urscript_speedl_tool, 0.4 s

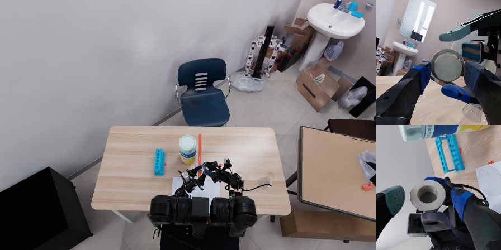R 72 1149 460, -74 39 54, 28 92 -28, 54. L 60 1155 455, 65 -46 61, 50 -34 -79, 37. Camera 1369, -2 84 54, 100 2 0

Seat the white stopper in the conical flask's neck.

speedl(in_tool([0.003, -0.001, 0.001, 0.00, 0.02, 0.01]), a=5) # right
rq_move(160) # right
speedl(in_tool([0.000, 0.000, 0.000, 0.00, 0.00, 0.00]), a=5) # left
rq_move(174) # left
